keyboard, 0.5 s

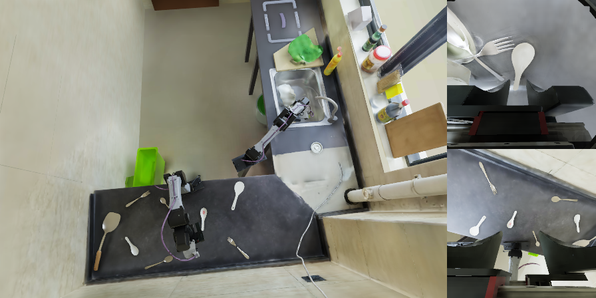R -168 1308 -113, 20 87 -46, -92 0 -39, 87. L 497 1762 711, 3 100 1, 1 1 -100, 38. Camera 1632, 0 97 26, 100 0 0

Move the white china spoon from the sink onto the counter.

L> a2 f17 s2 x1
